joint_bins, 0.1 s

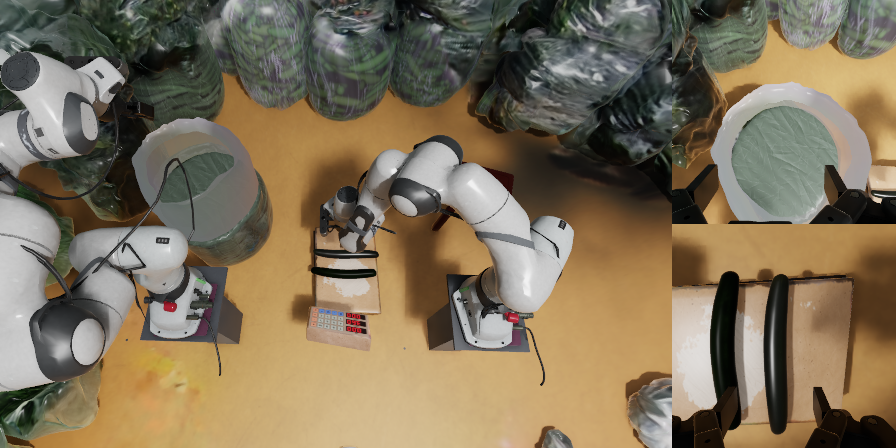R joints 56 61 0 -114 -1 175 -35, 295 -36 293, 1 1 -100, 100 1 1, 67. L joints 5 -63 7 -161 1 126 7, 354 532 907, 50 -1 -87, 1 -100 2, 88. Camera -299 -1 1665, 43 0 -90, 3 -100 2

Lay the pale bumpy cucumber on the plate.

128 126 128 127 128 127 128 192 128 128 128 128 128 128 128 255
